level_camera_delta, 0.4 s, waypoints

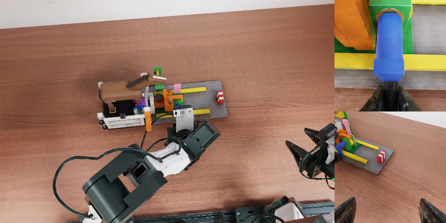R 351 692 172, -48 45 76, 85 0 53, 60. L 55 883 270, -9 71 70, 99 1 12, 12. Camera 910, 1 94 33, 100 -1 0

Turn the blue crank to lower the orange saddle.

R500500500500500500501 L500499500500501500528
